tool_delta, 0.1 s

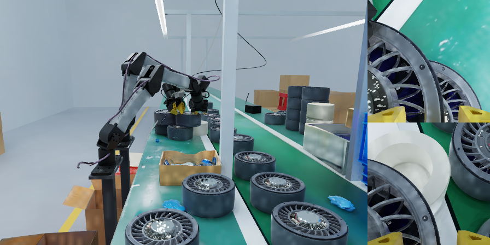R 93 223 1439, 17 65 74, 97 0 -23, 34. L -27 220 1420, 39 76 -51, -79 0 -61, 34. Camera 369, 0 19 98, 100 0 0

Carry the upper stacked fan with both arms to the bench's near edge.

R496499500501498500499 L497501504499500500499
